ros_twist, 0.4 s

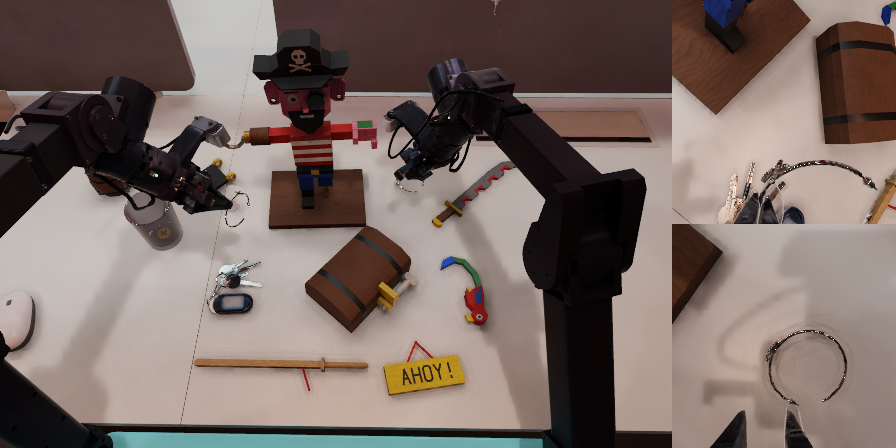R 499 -143 63, 19 27 -94, 66 -75 -8, 17. L 359 164 156, 14 -60 -79, -66 -65 38, 2. Camera -21 -14 690, 54 2 -84, 2 -100 -1

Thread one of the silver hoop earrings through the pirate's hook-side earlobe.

right_twist: {linear: {x: 0.000, y: 0.000, z: 0.000}, angular: {x: 0.00, y: 0.00, z: 0.00}}
right_gripper: {position: 0.017}
left_twist: {linear: {x: 0.063, y: -0.014, z: 0.068}, angular: {x: -0.45, y: 0.15, z: 0.50}}
left_gripper: {position: 0.000}
